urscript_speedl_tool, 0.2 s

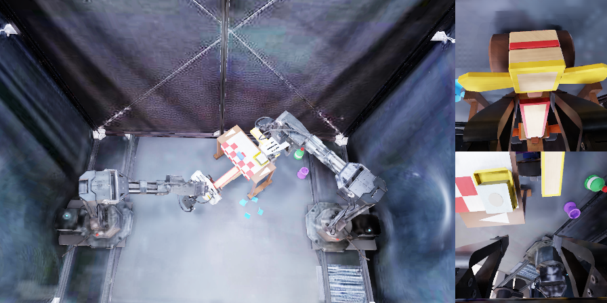R 233 999 441, 12 98 -18, 83 0 55, 60. L -8 1186 385, 38 87 32, -63 0 78, 31. Camera 1245, 3 91 42, 100 -3 0

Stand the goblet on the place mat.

speedl(in_tool([-0.048, 0.182, 0.145, 0.09, 0.27, 0.48]), a=5) # right
rq_move(0) # right
speedl(in_tool([0.000, 0.000, 0.000, 0.00, 0.00, 0.00]), a=5) # left
rq_move(180) # left
